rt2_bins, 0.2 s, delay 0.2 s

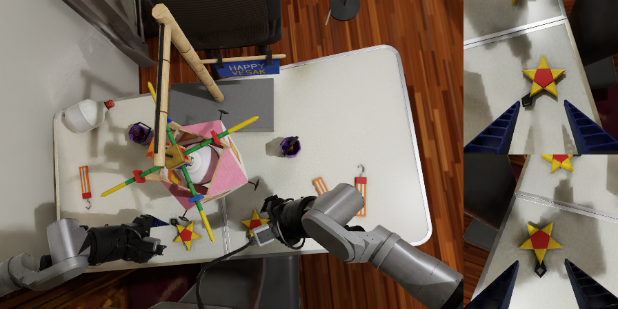R 181 -148 83, -22 54 -81, 91 41 3, 67. L 134 162 89, -4 -48 -88, -99 11 -2, 65. Camera 284 -201 903, 11 19 -98, 0 -98 -19

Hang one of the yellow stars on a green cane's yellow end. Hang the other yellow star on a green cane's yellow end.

0 127 130 125 126 130 125 87 127 128 125 131 128 127 93
